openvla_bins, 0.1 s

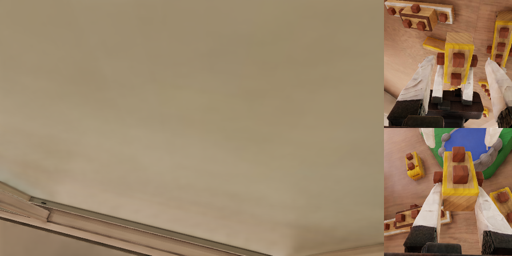R -91 63 908, 89 33 32, -31 94 -12, 31. L -43 75 872, -20 9 98, -28 95 -14, 49. Camera 952, 0 -46 -89

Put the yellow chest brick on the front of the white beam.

128 127 128 130 128 127 0 128 128 132 128 128 128 125
